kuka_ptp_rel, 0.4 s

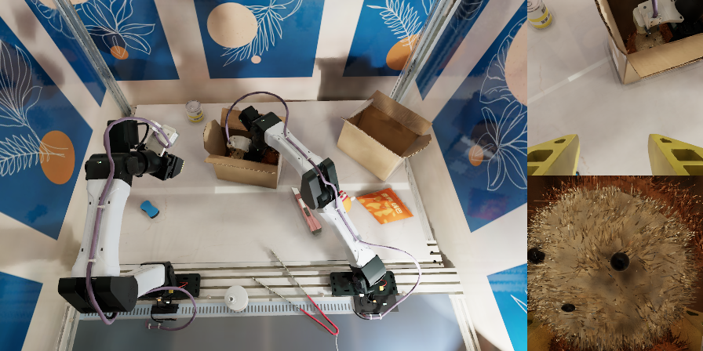R joints 35 153 149 -74 -12 -41, 428 49 62, 5 30 -95, 98 -21 -1, 67. L joints 1 70 79 -63 20 25, 293 253 290, 56 -33 -76, -49 -87 1, 42. Camera -169 -5 998, 50 0 -87, -1 -100 -1

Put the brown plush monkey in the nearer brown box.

R: PTP_REL {A1 -1.55, A2 -8.28, A3 -5.40, A4 2.16, A5 -5.50, A6 -0.01}
R: GRIP(66.5)
L: GRIP(42.4)
